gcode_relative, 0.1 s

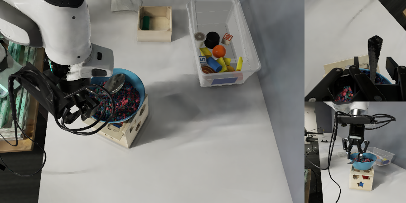R 362 -315 225, -14 -14 -98, -71 70 0, 49. Camera 530 -640 884, 3 46 -89, 100 -7 0

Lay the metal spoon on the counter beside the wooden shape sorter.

G91 G1 X-0.4 Y0.0 Z-1.4 A0.0 B0.0 C0.0 S50.3
